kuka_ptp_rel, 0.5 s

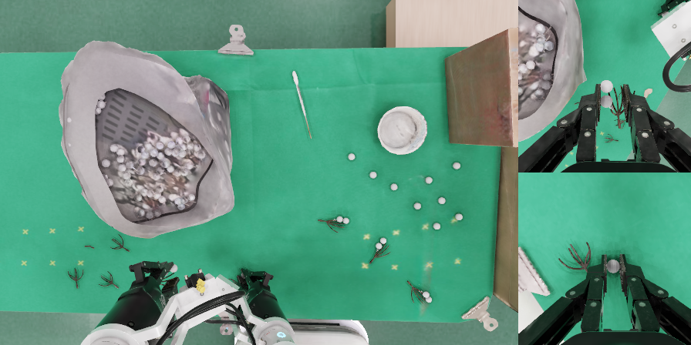R joints -98 108 78 56 -122 -56 115, 306 207 17, 10 30 -95, 86 -50 -7, 14. L joints 47 -49 -67 -80 76 80 -54, 390 309 251, 3 3 -100, -94 -33 -4, 23. Camera 625 126 889, -10 6 -99, 2 -100 -6

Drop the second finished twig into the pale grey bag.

R: PTP_REL {A1 -1.15, A2 -0.85, A3 2.01, A4 0.67, A5 -1.86, A6 -0.63, A7 -1.15}
R: GRIP(23.0)
L: PTP_REL {A1 -1.13, A2 -0.38, A3 2.32, A4 0.00, A5 -1.28, A6 -1.40, A7 0.37}
L: GRIP(2.5)
